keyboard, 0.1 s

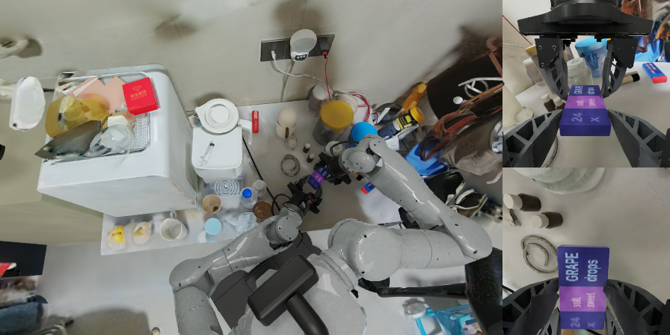R 269 942 323, -31 95 6, 70 27 -66, 52. L 242 942 294, 58 32 75, 71 27 -65, 52. Camera 1033, 0 94 35, 100 0 0

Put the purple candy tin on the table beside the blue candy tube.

R> x41 L> x41
